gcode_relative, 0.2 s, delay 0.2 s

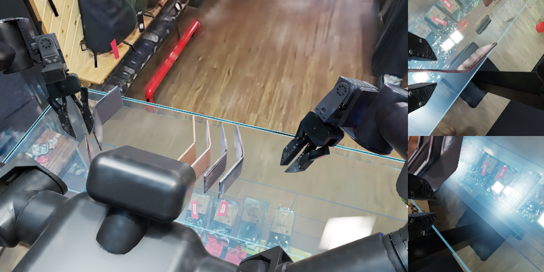R 381 -224 156, -30 32 -90, -74 -68 0, 19. L 283 345 142, -36 -35 -86, -70 72 0, 33. Camera -121 -193 852, 57 23 -78, 38 -93 0

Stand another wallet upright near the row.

T1 G91 G1 X0.5 Y-54.0 Z5.0 A0.1 B0.3 C-12.8 S19.5
T2 G91 G1 X0.3 Y-0.3 Z-0.2 A0.0 B0.0 C0.0 S33.7
